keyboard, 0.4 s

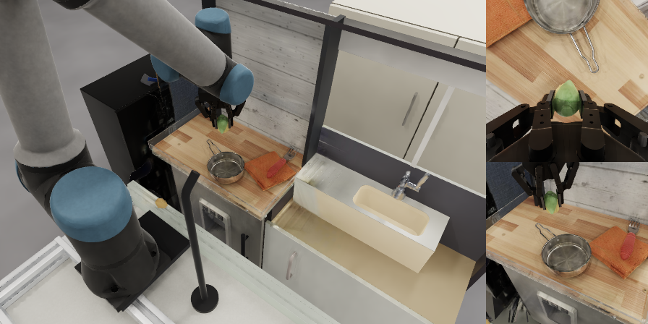R -59 607 757, 3 100 3, -100 3 -4, 29. Camera 672, 0 71 70, 100 0 0

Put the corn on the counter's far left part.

> f1 x29
